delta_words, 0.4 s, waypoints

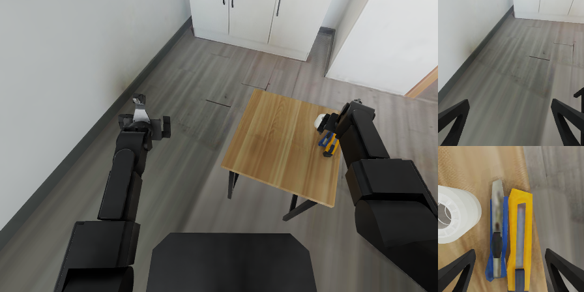R 401 602 375, 14 98 16, 82 -2 -57, 83. L -236 507 398, -7 51 86, 99 12 1, 99. Base. Camera 628, -2 87 50, 100 2 0

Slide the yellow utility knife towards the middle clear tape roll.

R right 1 down 10 near 1 tipaway 0 open 1 L right 0 close 1 B500500500
